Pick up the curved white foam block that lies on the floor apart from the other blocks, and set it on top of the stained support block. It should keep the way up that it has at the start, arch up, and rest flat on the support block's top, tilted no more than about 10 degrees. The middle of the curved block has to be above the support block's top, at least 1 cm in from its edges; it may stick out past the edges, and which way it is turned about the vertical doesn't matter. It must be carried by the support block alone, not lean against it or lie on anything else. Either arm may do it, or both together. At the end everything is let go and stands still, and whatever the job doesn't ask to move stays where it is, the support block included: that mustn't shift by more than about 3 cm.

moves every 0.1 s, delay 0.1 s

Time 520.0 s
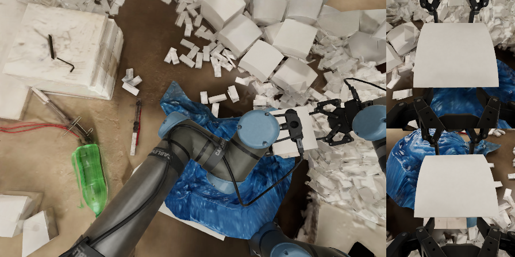C580 R611649276451587492484500599087 L573649270548587508516500401088

R507510492 L514506493
R507510493 L514507494
R507511493 L514507494
R507511493 L514508494
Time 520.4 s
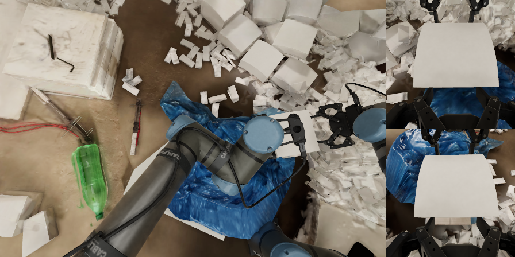C580 R614652273451587492484500599087 L576653268548587508516500401088

R506511493 L513507494500501499500
R502507495 L509503496
R501507496 L508503497
R502508496 L508503497
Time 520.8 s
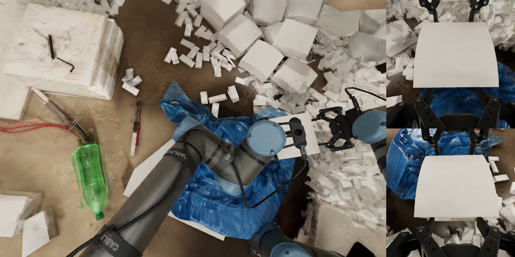C580 R617655272451587492484500599087 L579657266548587507516499401088

R503510495 L510505496
R502509495 L509505496
R501508496 L508504497
R501507496 L507503497
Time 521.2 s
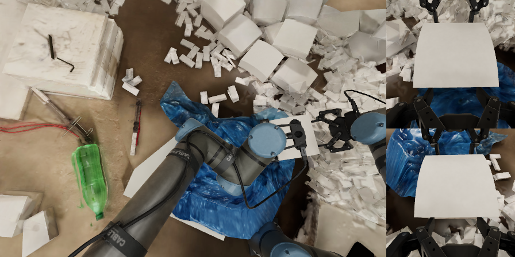C580 R619658271451587492484500599087 L581659265548587507516499401088

R500506496 L507502498
R499506497 L506502498
R499506497 L505502499
R498506498499501501500 L505502499
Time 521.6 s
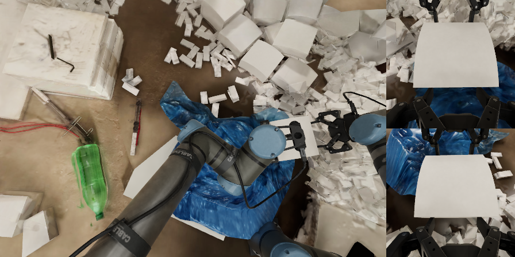C580 R620660270451587492484500599087 L582661265548587507516499401088

R498505497 L505501499
R498505498 L505501499
R498504498 L505500498
R498504498 L505500498
